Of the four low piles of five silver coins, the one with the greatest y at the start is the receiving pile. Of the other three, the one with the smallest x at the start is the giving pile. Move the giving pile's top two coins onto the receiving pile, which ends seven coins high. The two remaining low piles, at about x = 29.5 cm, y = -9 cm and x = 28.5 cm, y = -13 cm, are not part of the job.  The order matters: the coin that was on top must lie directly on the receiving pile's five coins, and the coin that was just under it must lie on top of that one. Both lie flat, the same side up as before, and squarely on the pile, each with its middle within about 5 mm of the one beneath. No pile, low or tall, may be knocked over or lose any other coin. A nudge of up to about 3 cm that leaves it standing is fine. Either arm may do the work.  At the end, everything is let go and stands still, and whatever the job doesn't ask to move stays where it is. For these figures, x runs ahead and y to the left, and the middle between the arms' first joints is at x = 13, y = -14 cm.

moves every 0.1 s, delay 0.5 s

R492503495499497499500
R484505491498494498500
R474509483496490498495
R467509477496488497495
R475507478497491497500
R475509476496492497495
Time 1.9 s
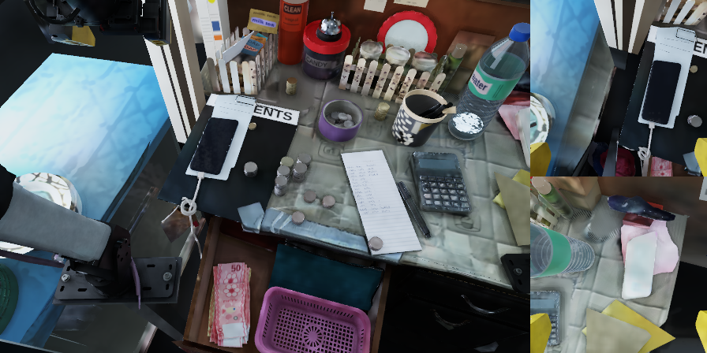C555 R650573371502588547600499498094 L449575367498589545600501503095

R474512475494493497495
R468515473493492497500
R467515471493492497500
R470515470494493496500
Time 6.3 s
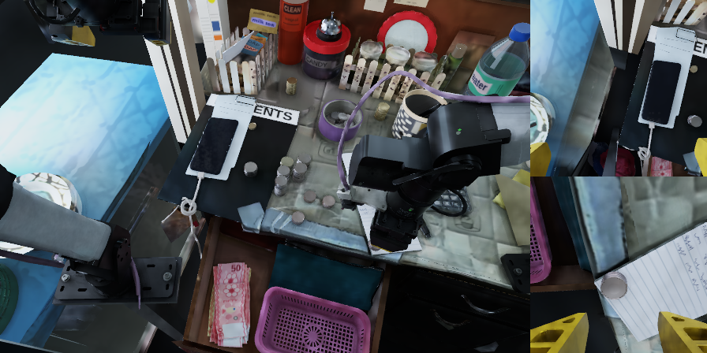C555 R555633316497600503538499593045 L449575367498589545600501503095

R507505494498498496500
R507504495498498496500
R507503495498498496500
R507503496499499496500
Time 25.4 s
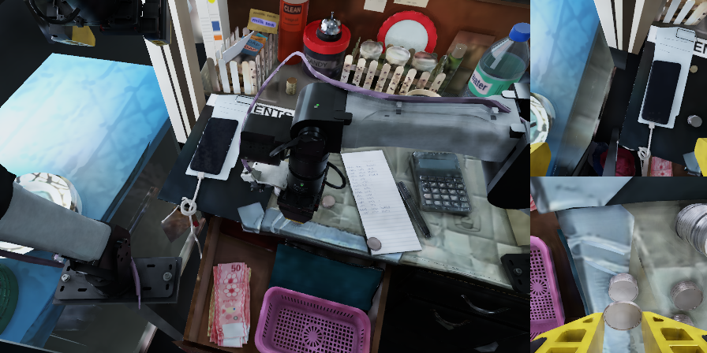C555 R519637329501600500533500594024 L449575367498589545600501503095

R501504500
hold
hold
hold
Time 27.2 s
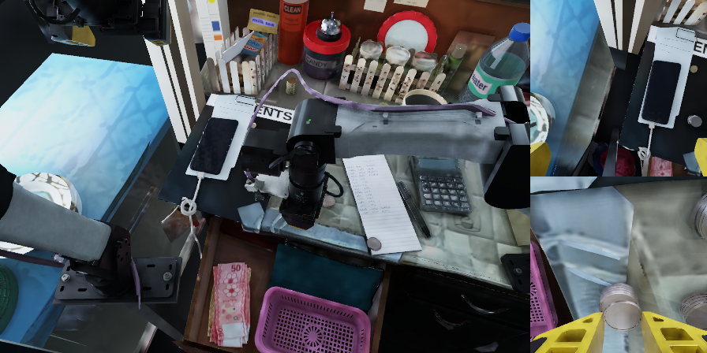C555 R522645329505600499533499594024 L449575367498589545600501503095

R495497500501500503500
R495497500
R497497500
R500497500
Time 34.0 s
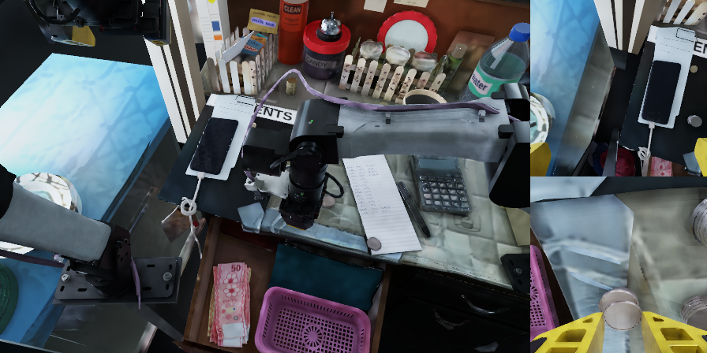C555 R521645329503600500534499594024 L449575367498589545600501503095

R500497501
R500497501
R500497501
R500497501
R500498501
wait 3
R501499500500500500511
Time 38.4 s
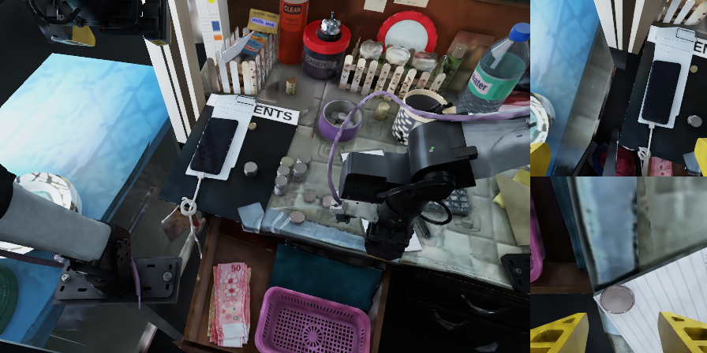C555 R555641315501600500534500594045 L449575367498589545600501503095

R499510497
R500510497
R500510497
R500510497
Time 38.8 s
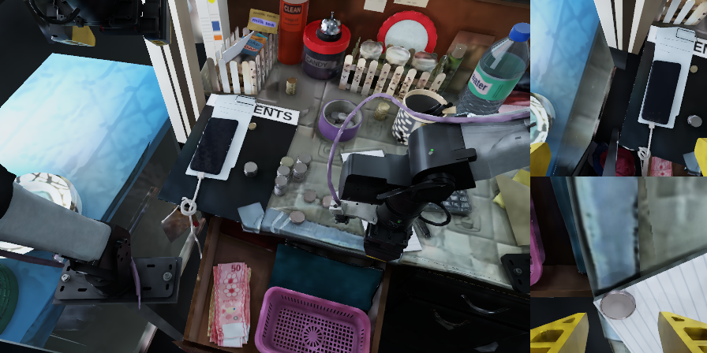C555 R555642315500600500534500594045 L449575367498589545600501503095

R500509498
R500508499
R500506499
R500503500
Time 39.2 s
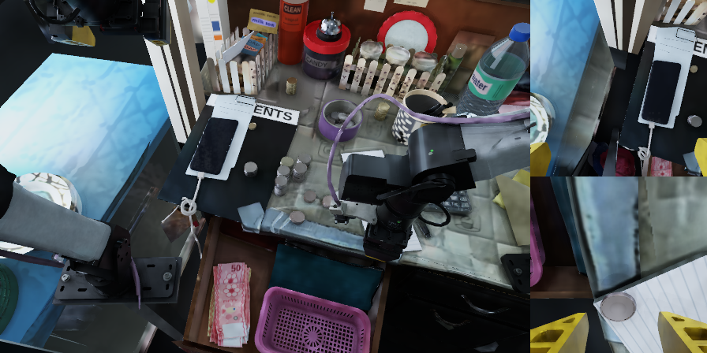C555 R555642315500600500534500594045 L449575367498589545600501503095

hold
hold
hold
R500500500500500500482
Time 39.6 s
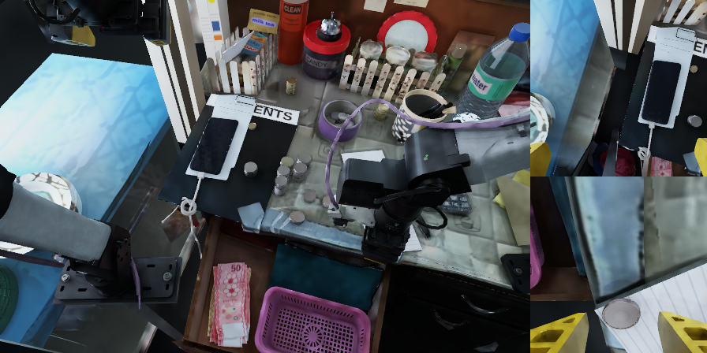C555 R555644315501600500534499594045 L449575367498589545600501503095

R500499500500500500482
R500499500500500500485
R500499500500500500494
hold
hold
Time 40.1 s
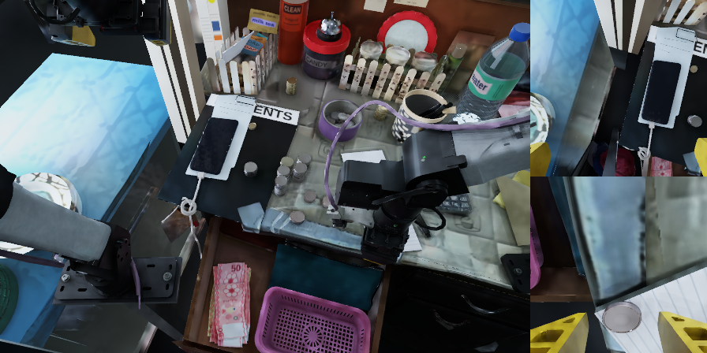C555 R555644315501600500534500594036 L449575367498589545600501503095

hold
hold
hold
hold
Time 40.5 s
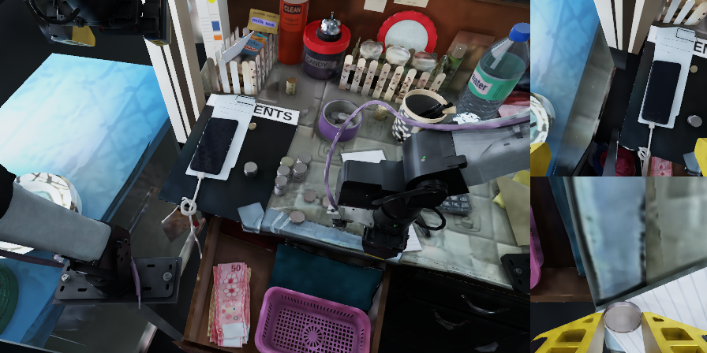C555 R555644315501600500534500594024 L449575367498589545600501503095

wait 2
R500498500
R500495500
R499493500500504500500
R498490501500508500500
R492487503501515501500
R487485505501519501500
R482486508501524501500
R479489510500527500500
R477493512500529498500
R474493514500529498500
R472494517500530498500
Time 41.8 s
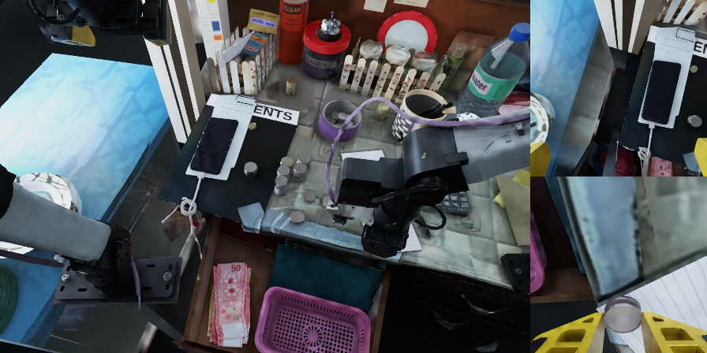C555 R553641315501600500544500590024 L449575367498589545600501503095

R472494517500531498500
R473496517500531498500
R473497516499531497500
R476499515499530497500
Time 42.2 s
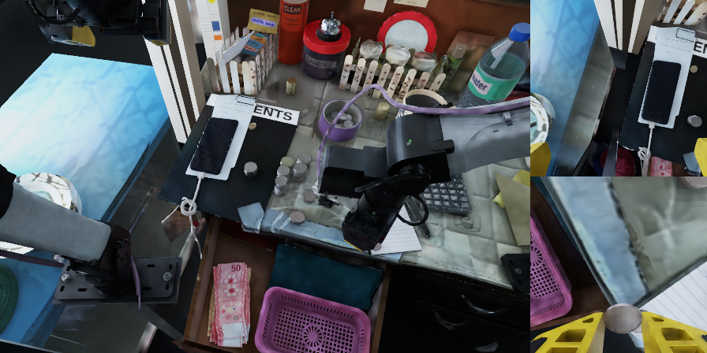C555 R544638317500600500564500576024 L449575367498589545600501503095

R480500514499528497500
R489501511500522496500
R493501509500521496500
R494501508500519497500
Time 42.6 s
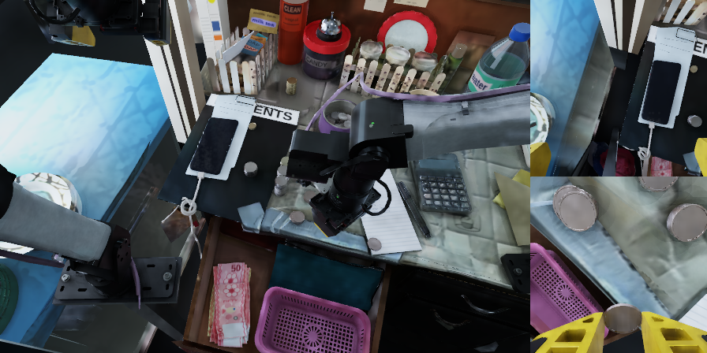C555 R532636321499600500584501555024 L449575367498589545600501503095

R495501509500518497500
R497502509500515497500
R497503508500514497500
R498504507500514497500
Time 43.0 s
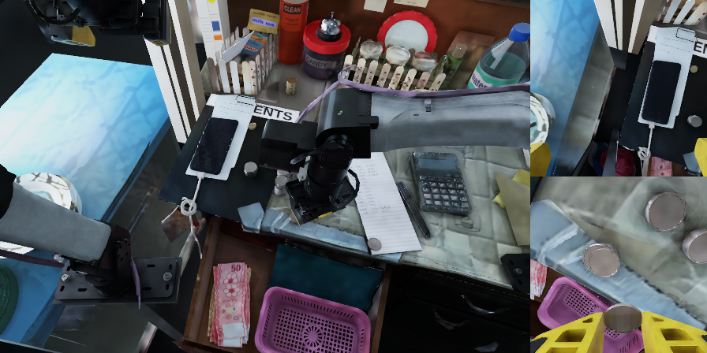C555 R524636324499600499594501534024 L449575367498589545600501503095

R497504507500515498500
R499503507500512498500
R500504507500511498500
R500504506501510498500
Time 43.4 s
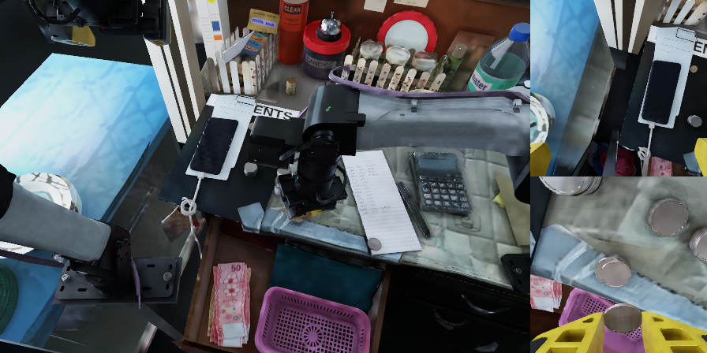C555 R521636326499600499598501520024 L449575367498589545600501503095

R501504506501508498500
R502504505501506498500
R502503505501503498500
R502503505
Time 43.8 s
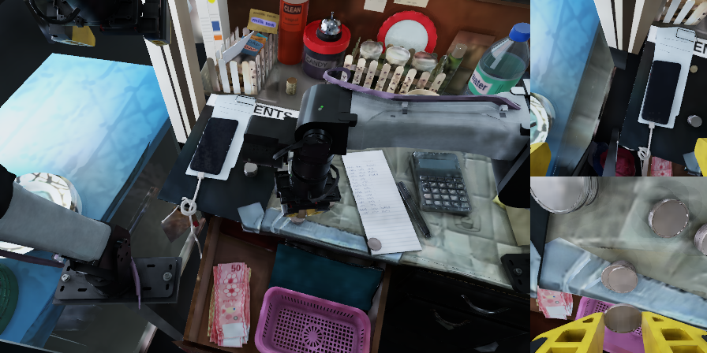C555 R520637326500600499600501509024 L449575367498589545600501503095

R502503505
R502503505
R502502505
R501501505
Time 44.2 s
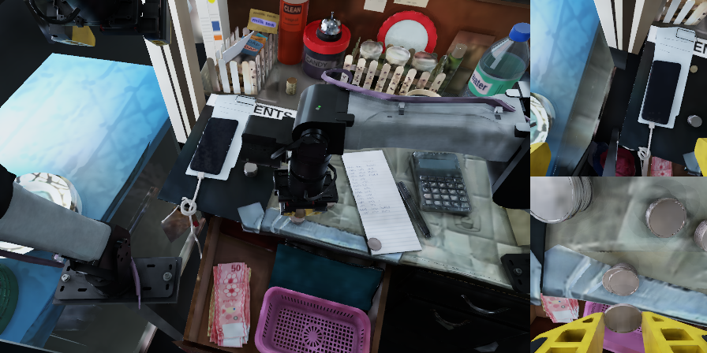C555 R519637327500600498600500503024 L449575367498589545600501503095

R501500503
R501500502
hold
hold
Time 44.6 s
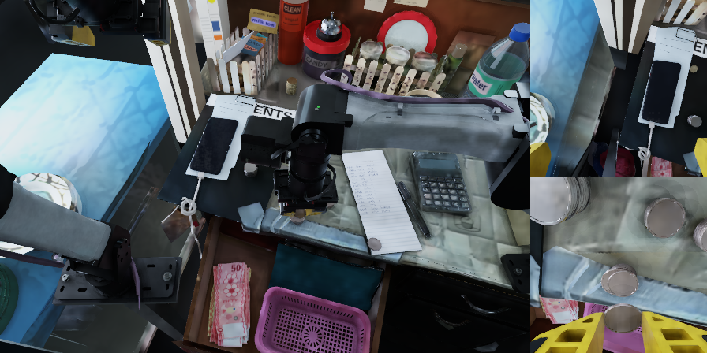C555 R519638327501600498600499502024 L449575367498589545600501503095

hold
hold
hold
R499504500
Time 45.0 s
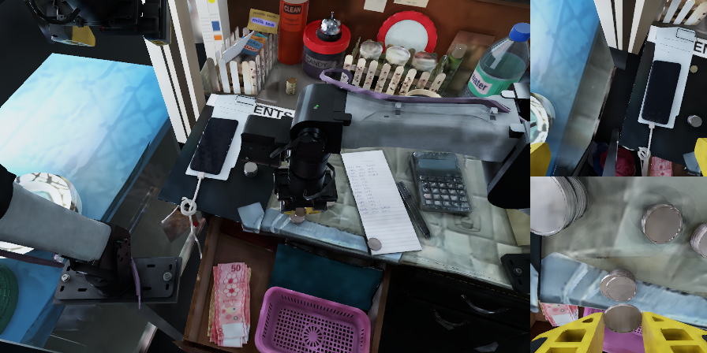C555 R520638328501600499600499502024 L449575367498589545600501503095

R498507501
R497506501
R497508501
R497509501
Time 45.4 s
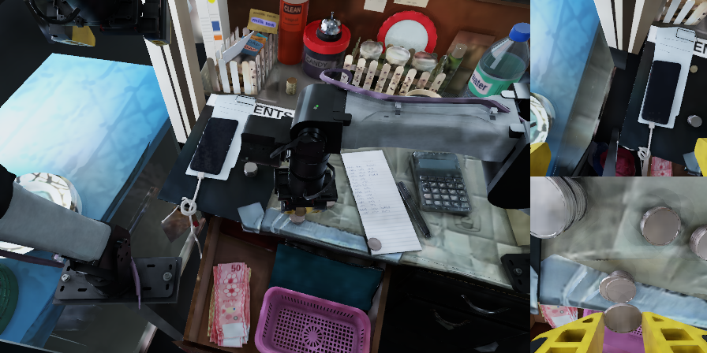C555 R520638328502600499600498502024 L449575367498589545600501503095

R497509501
R497508501
R496506501
R497506501
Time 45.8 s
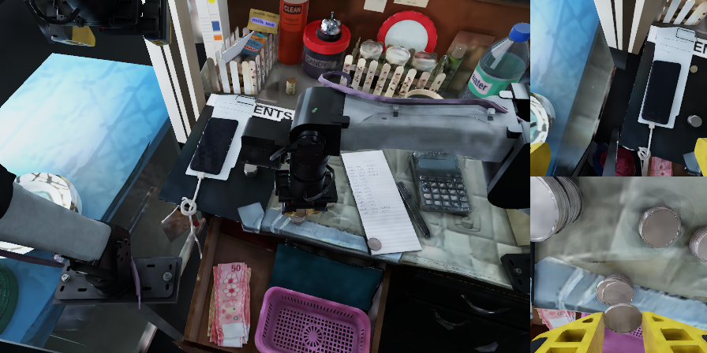C555 R520639328502600499600498502024 L449575367498589545600501503095

R497505501
R497503501
R497502501
R497502501
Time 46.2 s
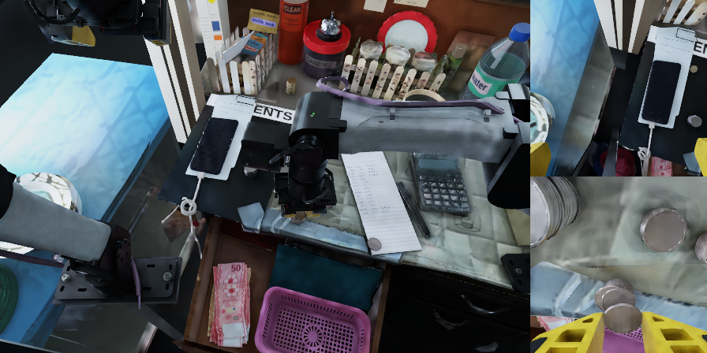C555 R520642328503600499600497502024 L449575367498589545600501503095

R497501501
R498501501
R498501501
hold
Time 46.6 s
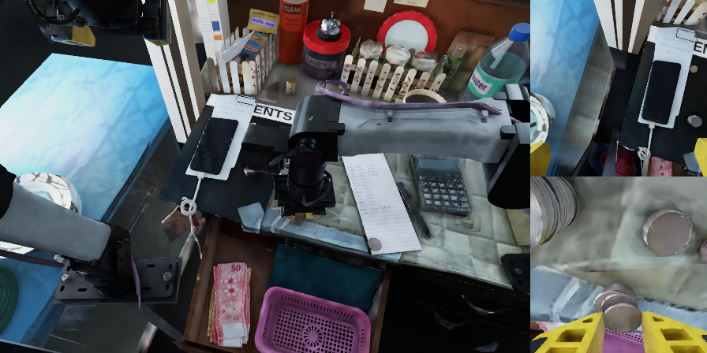C555 R520643328503600499600497502024 L449575367498589545600501503095

hold
hold
hold
R500500500500500500511
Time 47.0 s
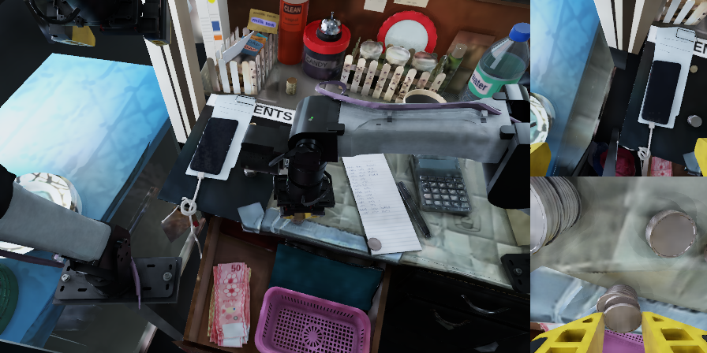C555 R520643328502600499600498502024 L449575367498589545600501503095

R500500500500500500511
R500500500500500500507
hold
hold
hold
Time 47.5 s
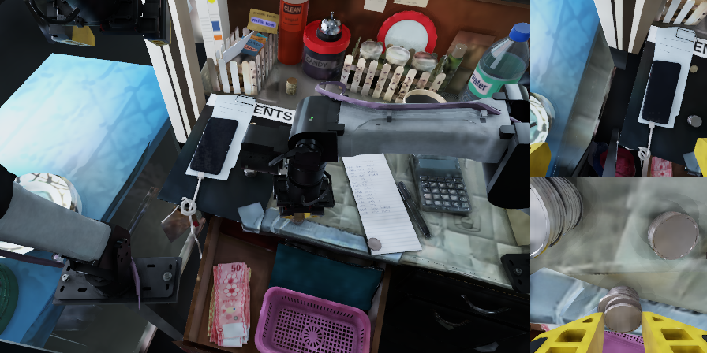C555 R519643328501600499600499502028 L449575367498589545600501503095

R500500500500500500513
R500500500500500500513
R500500500500500500507
hold
hold
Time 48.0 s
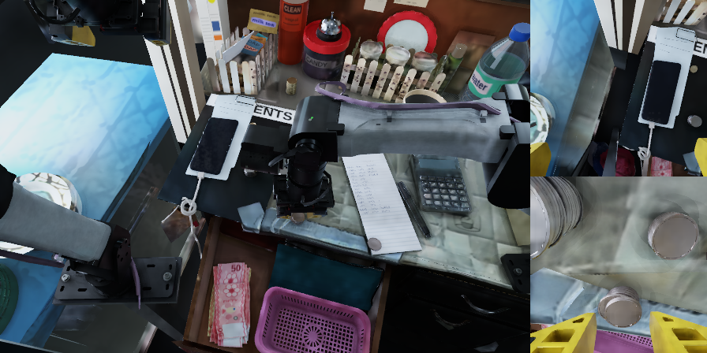C555 R519643328501600499600499502034 L449575367498589545600501503095

hold
R500501500
R500503500
R500506500
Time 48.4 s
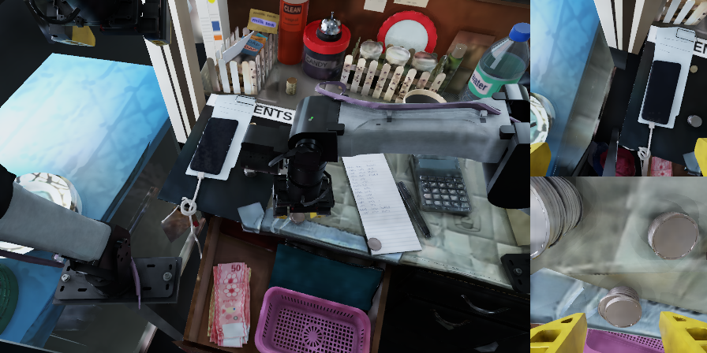C555 R519643328501600499600499502047 L449575367498589545600501503095

R500508500
R500508500
R500507500
R500507500
R500506500
R500504500
R500504500
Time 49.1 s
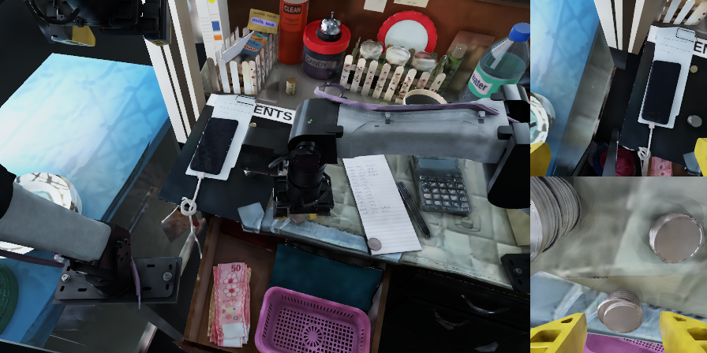C555 R519645328501600499600499502047 L449575367498589545600501503095

R501503499
R501502500
R501502499
R501502500
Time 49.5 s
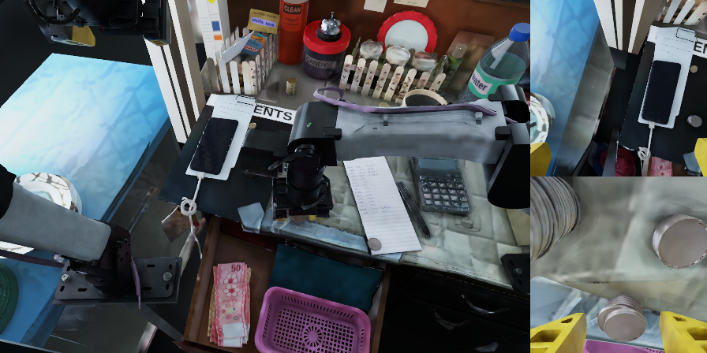C555 R519646328501600500600499502047 L449575367498589545600501503095

hold
hold
hold
hold
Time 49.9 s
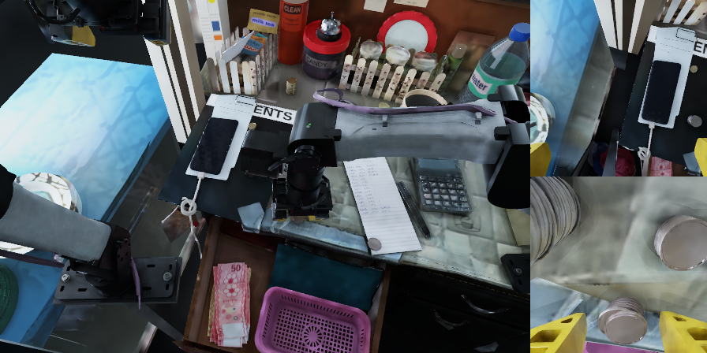C555 R519646328501600500600499502047 L449575367498589545600501503095

R500501500500500500488
R500501500500500500488
R500501500500500500493
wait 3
R500500500500500500493
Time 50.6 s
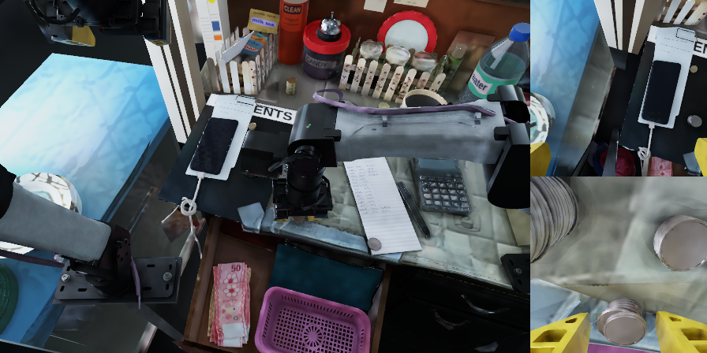C555 R519647328501600499600499502036 L449575367498589545600501503095

R501500500500500500493
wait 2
R499498500
R499498500
R499498500
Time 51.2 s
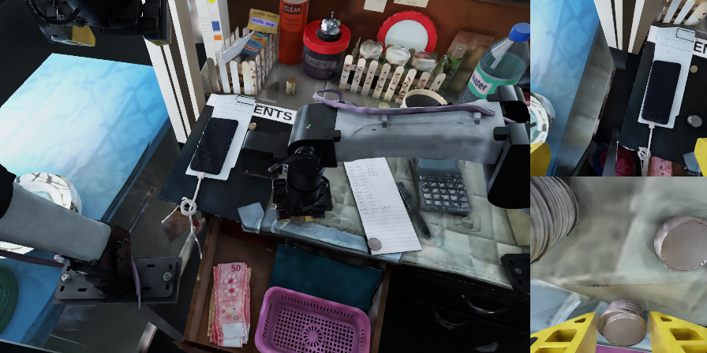C555 R519647328501600500600499502029 L449575367498589545600501503095

R499498500
R499498500
R499498500
R499498500
R499498500
R499498500
R499498500
R499498500
R499498500
R499498500
R499498500
R499498500
R499498500
R499498500
R499498500
R499498500
R499498500
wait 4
R501500500500500500521
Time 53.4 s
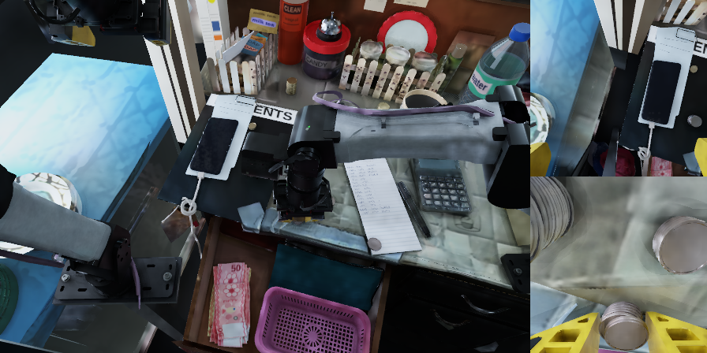C555 R519647328501600499600499502029 L449575367498589545600501503095

R501500500500500500521
R501500500500500500511
hold
hold
hold
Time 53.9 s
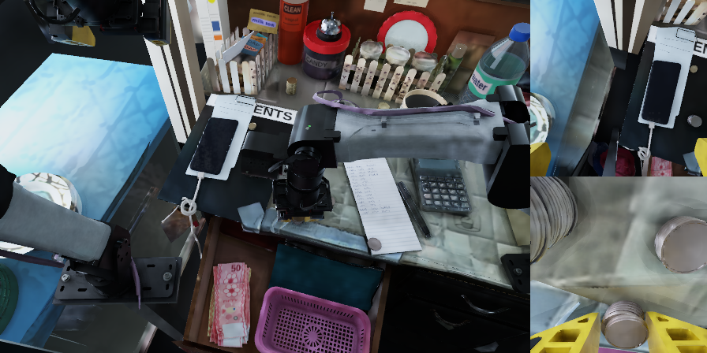C555 R519647328501600500600499502038 L449575367498589545600501503095

R501495500
R501491500
R501481500
R501472500
R501460500500500502512
R504456499500500503512
R511455498500500505525
R513452497501500509519
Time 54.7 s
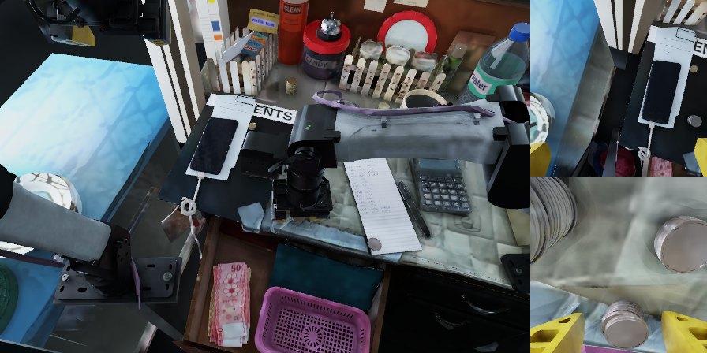C555 R519646328502600499600498502049 L449575367498589545600501503095

R514459497501500511524
R509468498502500512515
R500484500501500510508
R495496501500500506500
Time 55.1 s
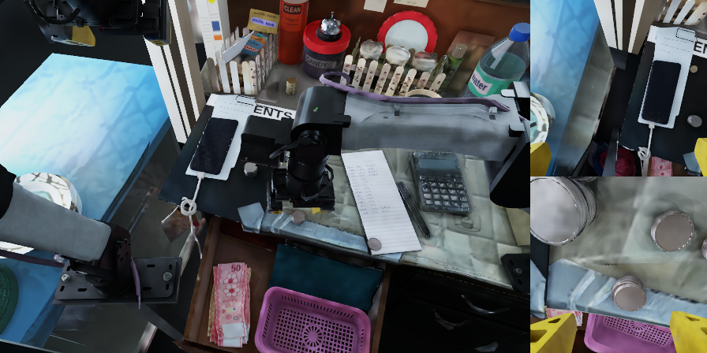C555 R519636328498600500600502502070 L449575367498589545600501503095

R493502501500500504500
R495503501
R497503501
R497500501
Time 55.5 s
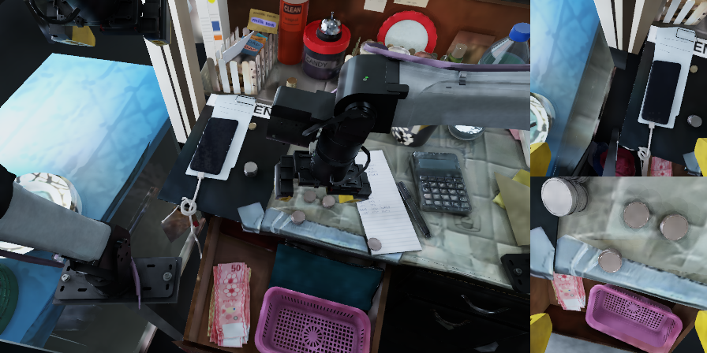C555 R525624327489599502599511502094 L449575367498589545600501503095

hold
hold
hold
hold
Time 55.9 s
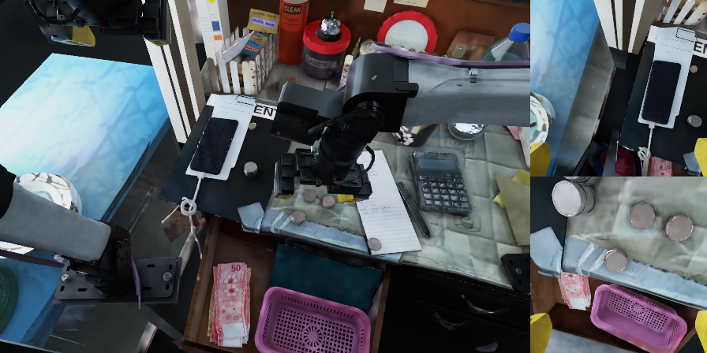C555 R524624327487599503599513502094 L449575367498589545600501503095

hold
hold
hold
hold
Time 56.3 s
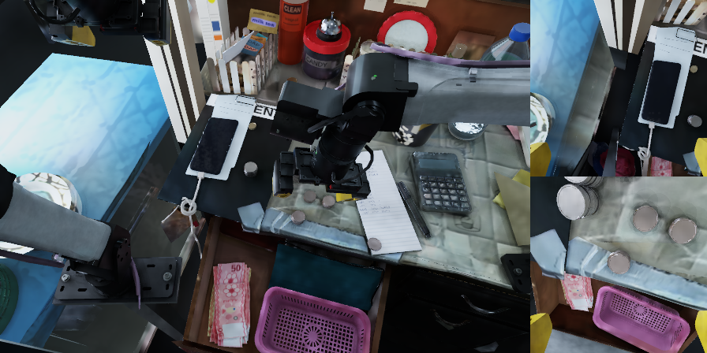C555 R523624328486599503599514502094 L449575367498589545600501503095

hold
hold
hold
hold
hold
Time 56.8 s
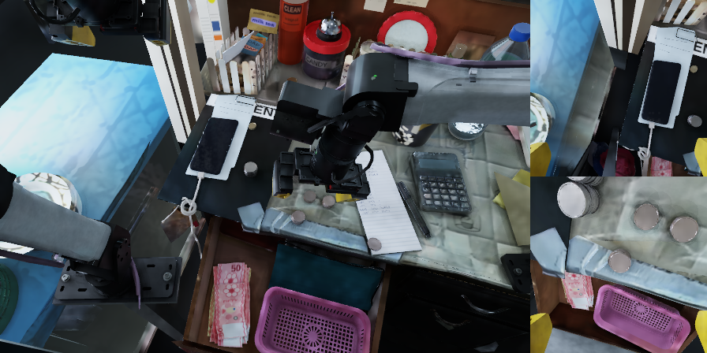C555 R523624328486599502599514502094 L449575367498589545600501503095

hold
hold
hold
hold
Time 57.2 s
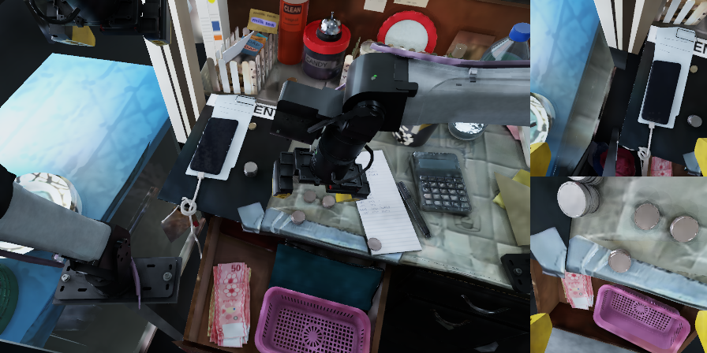C555 R523624328486599502599514502094 L449575367498589545600501503095

done
